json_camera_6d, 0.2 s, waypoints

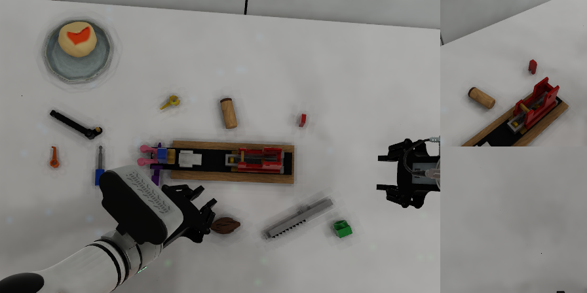R 235 37 803, -29 3 96, -6 100 -5, 34. L -26 77 825, 45 -25 85, 70 70 -16, 19. Camera 910, 0 -21 -98
{"right": {"position": [0.235, 0.037, 0.803], "rotation": [0.956, 0.072, 0.284, -0.059, 0.997, -0.053], "gripper": 0.034}, "left": {"position": [-0.026, 0.077, 0.825], "rotation": [0.553, -0.671, -0.494, 0.698, 0.697, -0.165], "gripper": 0.019}}

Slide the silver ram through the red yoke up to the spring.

{"right": {"position": [0.236, 0.038, 0.803], "rotation": [0.957, 0.074, 0.282, -0.061, 0.997, -0.052], "gripper": 0.034}, "left": {"position": [-0.001, 0.085, 0.822], "rotation": [0.654, -0.637, -0.409, 0.628, 0.758, -0.177], "gripper": 0.019}}
